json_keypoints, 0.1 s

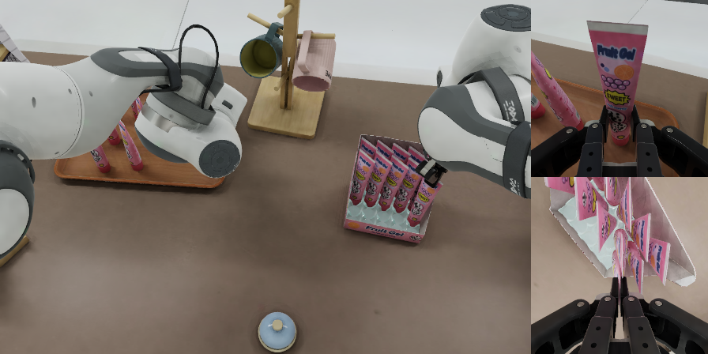R 516 -229 152, 0 0 -100, 75 -66 0, 5. L 735 248 65, 81 32 -49, 37 -93 0, 27. Camera 2 2 851, 57 7 -82, 12 -99 -1
{"right": {"points": [515.0, -229.4, 271.9, 506.3, -220.7, 151.9, 524.8, -237.2, 151.9]}, "left": {"points": [637.9, 209.0, 123.8, 743.9, 225.9, 65.3, 726.6, 269.5, 65.4]}}

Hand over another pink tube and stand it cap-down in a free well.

{"right": {"points": [515.5, -228.6, 270.8, 501.2, -214.9, 150.8, 531.0, -241.4, 150.8]}, "left": {"points": [630.1, 207.1, 141.0, 730.9, 235.6, 81.5, 723.6, 254.3, 81.6]}}
